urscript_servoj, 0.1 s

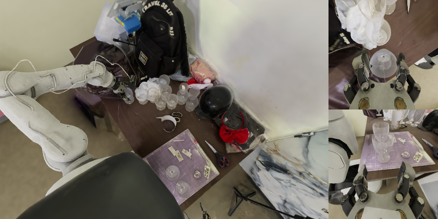R joints -74 1 12 -100 -71 -16 -58, 166 -262 78, 25 93 -26, 97 -26 0, 88. L joints 25 11 -2 -105 26 -34 -21, 318 441 128, 34 -35 -87, -71 -71 1, 75. Camera 206 0 997, 22 24 -95, 74 -67 0
servoj([-1.2991, 0.0168, 0.2164, -1.7406, -1.2425, -0.2840, -1.0166]) # right
rq_move(67) # right
servoj([0.4438, 0.1872, -0.0323, -1.8373, 0.4477, -0.5985, -0.3613]) # left
rq_move(96) # left

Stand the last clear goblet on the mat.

rq_move(66) # right
servoj([0.4413, 0.1885, -0.0345, -1.8398, 0.4506, -0.6016, -0.3487]) # left
rq_move(106) # left
